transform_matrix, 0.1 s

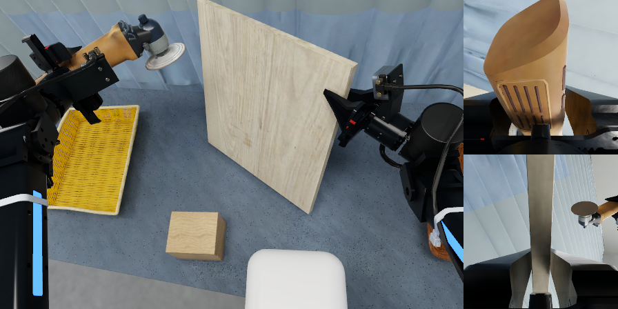R 507 -90 370, 65 76 4, -73 61 32, 17. L 543 357 456, 93 -1 -36, 35 20 91, 47. Camera 139 -18 881, 43 18 -88, 6 -98 -17
right matrix: -0.217 -0.726 0.653 0.507 0.239 0.609 0.756 -0.090 -0.946 0.320 0.041 0.370; gripper: 0.017
left matrix: -0.066 0.350 0.934 0.543 0.979 0.204 -0.007 0.357 -0.193 0.914 -0.356 0.456; gripper: 0.047

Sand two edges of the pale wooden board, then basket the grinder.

right matrix: -0.224 -0.673 0.705 0.496 0.243 0.661 0.709 -0.114 -0.944 0.330 0.016 0.384; gripper: 0.000
left matrix: -0.201 0.295 0.934 0.540 0.911 0.407 0.067 0.430 -0.361 0.864 -0.350 0.441; gripper: 0.001
